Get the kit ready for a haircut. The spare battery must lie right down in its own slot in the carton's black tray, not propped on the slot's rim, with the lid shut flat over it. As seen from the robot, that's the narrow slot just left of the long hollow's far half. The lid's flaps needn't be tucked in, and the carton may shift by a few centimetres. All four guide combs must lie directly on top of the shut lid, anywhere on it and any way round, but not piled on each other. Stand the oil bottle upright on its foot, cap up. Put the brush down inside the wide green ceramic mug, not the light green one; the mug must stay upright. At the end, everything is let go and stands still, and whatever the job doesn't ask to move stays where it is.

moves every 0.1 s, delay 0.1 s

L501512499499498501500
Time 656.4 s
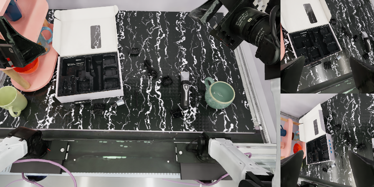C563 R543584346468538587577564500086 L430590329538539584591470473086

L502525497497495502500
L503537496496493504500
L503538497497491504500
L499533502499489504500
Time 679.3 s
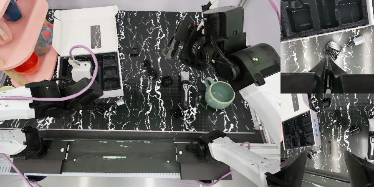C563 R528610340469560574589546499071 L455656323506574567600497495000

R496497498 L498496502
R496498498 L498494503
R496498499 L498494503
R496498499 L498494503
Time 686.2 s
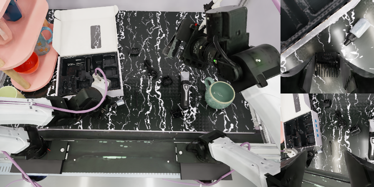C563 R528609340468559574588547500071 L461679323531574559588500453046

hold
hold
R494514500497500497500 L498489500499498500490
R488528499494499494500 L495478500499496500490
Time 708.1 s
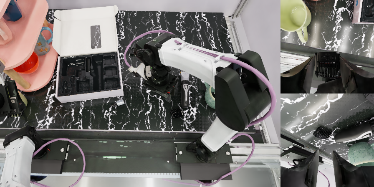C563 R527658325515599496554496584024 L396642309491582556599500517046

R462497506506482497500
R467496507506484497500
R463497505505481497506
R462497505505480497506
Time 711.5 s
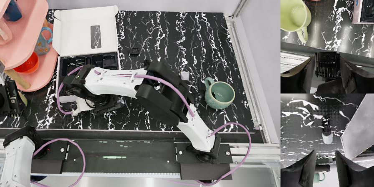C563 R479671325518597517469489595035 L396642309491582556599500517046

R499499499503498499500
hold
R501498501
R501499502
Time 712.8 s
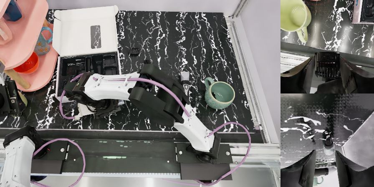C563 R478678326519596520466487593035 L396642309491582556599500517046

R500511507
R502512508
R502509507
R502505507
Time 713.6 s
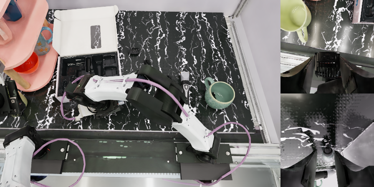C563 R478680326519596521465486593031 L396642309491582556599500517046

R504505506500502500495
R503505506500502500495
R503505505500502500495
R503505505500502500495
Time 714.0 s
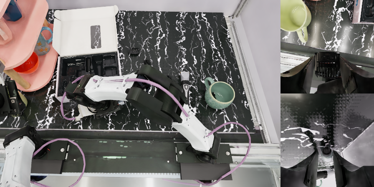C563 R478680326519596521465486593025 L396642309491582556599500517046

R503504505500502500495
R503504505500502500495
R503504505500502500495
R503504505500502500495
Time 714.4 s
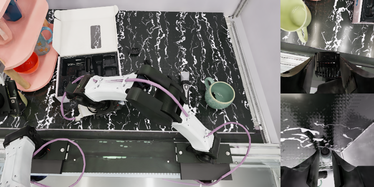C563 R478680326519596522465486593021 L396642309491582556599500517046

R503504505500502500495
R500482503500502502508
R497459501501502505500
R496440497501504507500
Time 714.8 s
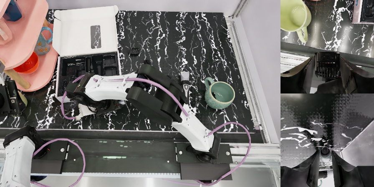C563 R478680327519596522466486593021 L396642309491582556599500517046

R495421493500506510500
R495427494500505511500
R499427494500509515500
R504432495499512516500
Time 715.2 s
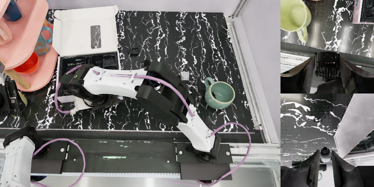C563 R477665327513597523469482593021 L396642309491582556599500517046

R512443502499517519500
R515451509499519523500
R522463518500520526500
R525475523501519527500
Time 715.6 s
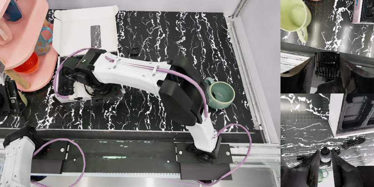C563 R482655330505598521484480597021 L396642309491582556599500517046

R514483519501514523500
R508486522502512524500
R505487525503511525500
R505488520503509523500
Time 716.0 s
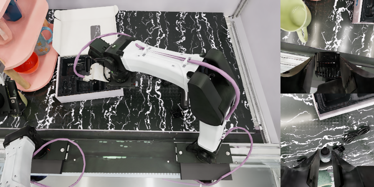C563 R492654337495598521503479598021 L396642309491582556599500517046

R509484526504510524500
R508482530506510525500
R504482525505508523500
R507482528505509524500
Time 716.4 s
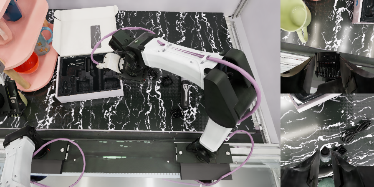C563 R502656346483595524522480595021 L396642309491582556599500517046

R508482530506509525500
R505483525506507523500
R508481529506509523500
R507480532507509525500
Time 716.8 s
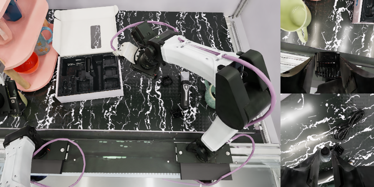C563 R509657352475593528536482592021 L396642309491582556599500517046

R503480527507508523500
R508480529507509523500
R508478532508509524500
R503477529509507523500
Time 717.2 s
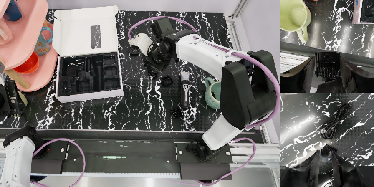C563 R517659360466588533549487586021 L396642309491582556599500517046

R508479531510508523500
R509481533511507522500
R508481533512506521500
R512480538514505521500
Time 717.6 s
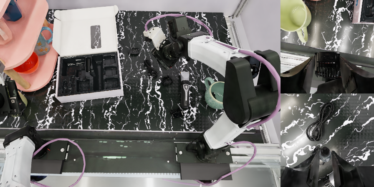C563 R526660368458581541561492578021 L396642309491582556599500517046

R513481540516505521500
R513483540517504520500
R515484541517504520500
R515482542518503519500
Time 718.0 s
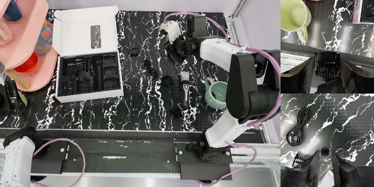C563 R536661378453570553570493571021 L396642309491582556599500517046

R515479544520503519500
R516478544521503519500
R517477543521503519500
R517476543521503518500
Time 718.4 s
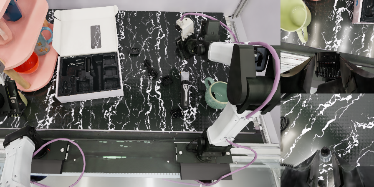C563 R544663387450559564576495564021 L396642309491582556599500517046

R518472544521503517500
R518469544522503517500
R519466545523503516500
R511462538521501513500
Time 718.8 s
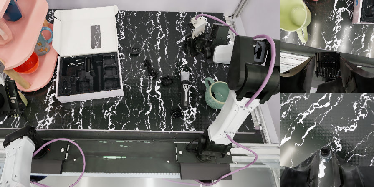C563 R554666397450545574583499556021 L396642309491582556599500517046

R510463538522501512500
R509464537523500511500
R511468536522501511500
R508470528519500509500
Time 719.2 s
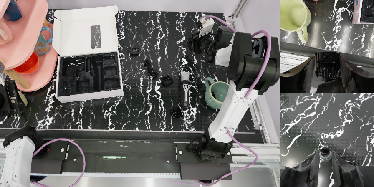C563 R559667404452533581586502551021 L396642309491582556599500517046

R505470523517499507500
R500468521518498505500
R498471520517498504500
R499475517515498504500
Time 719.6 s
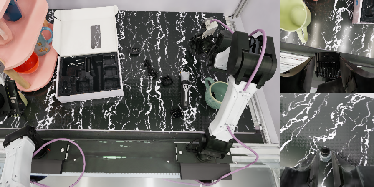C563 R563670408453525585588504547021 L396642309491582556599500517046

R499475515513498503500
R498473513512498502500
R497472511510497501500
R495475509509497501500
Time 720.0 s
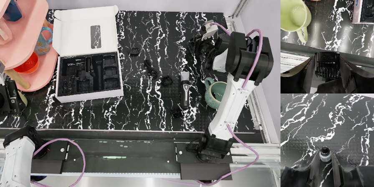C563 R563672409454521586589505546021 L396642309491582556599500517046

R495477508508497500500
R495477508507497500500
R495477508507497500500
R495477508507497501500
R495477508507497501500
R495477508507497501500
R495477508507497500500
R495477508507497500500
R496478508507497500500
R497478508507497500500
R497478508507497500500
R496478508507497500500
R496478508507497500500
R496478508507497500500
R500500500500500500500
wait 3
R499497509502499500500
R499490526506498501500
R499487535508497501500
R498485529508497501500
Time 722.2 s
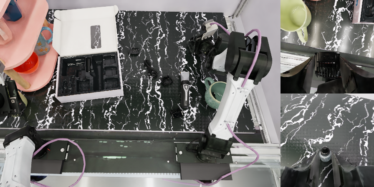C563 R564672412454520587589504546021 L396642309491582556599500517046

R495487514505497501500
R494490503503497501500
R494491502503498501500
R494491502503498500500
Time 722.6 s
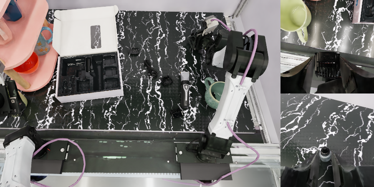C563 R565671417453517587588503547021 L396642309491582556599500517046

R494491503503498500500
R495492502503498500500
R495491503503498500500
R494491503503498500500
R494491503503498500500
R495491503503498500500
R495491503503498500500
R495491502503498500500
R494491503503498500500
R494494503503498500500
R494497503503497500500
R494500503504497500500
R494502504504497500500
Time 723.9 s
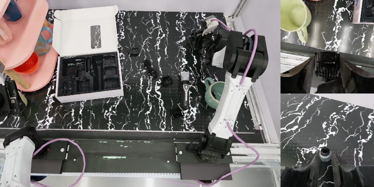C563 R564672417453517587588503547021 L396642309491582556599500517046

R494501504505497500500
R494498505505497500500
R494495506506497500500
R494497505505497500500
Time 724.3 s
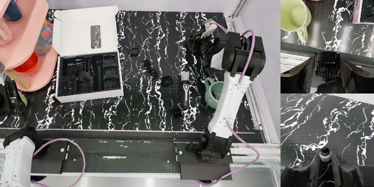C563 R564675417453516587588503548021 L396642309491582556599500517046

R494498504504497500500
R494498503503498500500
R495498502502498500514
R495499502501498500506
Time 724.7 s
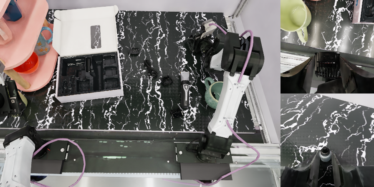C563 R564675418452513587587501549022 L396642309491582556599500517046

R495498502
R495497502501498500495
R495496503
R495495503
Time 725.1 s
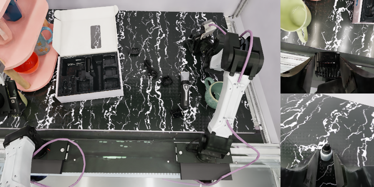C563 R564676417452514587587501549027 L396642309491582556599500517046

R495495503
R496490502501499500525
R498484501500499500525
R499487500500499500519
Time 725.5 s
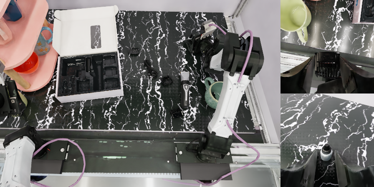C563 R564676417452514587587501549041 L396642309491582556599500517046

R499490500499500500500
R500490501
R500490501
R500489501
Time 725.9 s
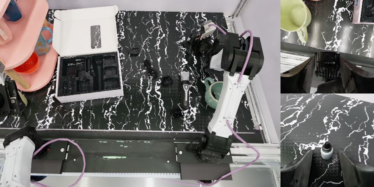C563 R564677417452515586587503549052 L396642309491582556599500517046

R500489501
R500489502
R500488502
R500488502
R500489501
R500488502
R500488502
R500488502
R500489501
R500489501
R500488502
R500488502
R502478496
R504467491500500500500
R502449489498502499500
R498433489497503497500
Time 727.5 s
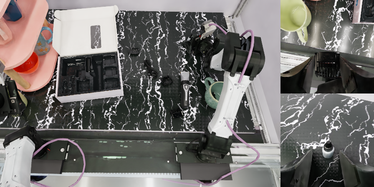C563 R564675416452517586587504548052 L396642309491582556599500517046

R484434487493504497500
R471446483487505497500
R458473480481506498500
R451495477477506499500
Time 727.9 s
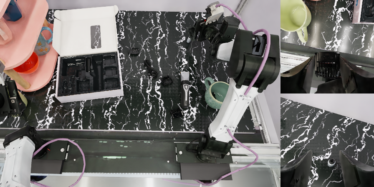C563 R560651414455518587589503546052 L396642309491582556599500517046

R455506477476507499500
R472509481481508499500
R474501483483509499500
R472491485486509499500
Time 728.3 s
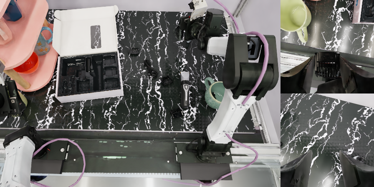C563 R545652408457536583590510543052 L396642309491582556599500517046

R464484485486508499500
R468478490491506499500
R469477490490507499500
R470482487489508499500
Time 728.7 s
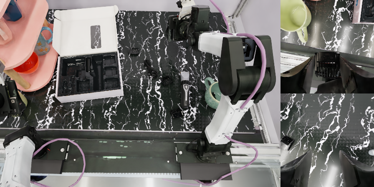C563 R534651404460548579592515537052 L396642309491582556599500517046

R464484483486509498500
R469485485489507499500
R469487484488507499505
R471491484486509498505
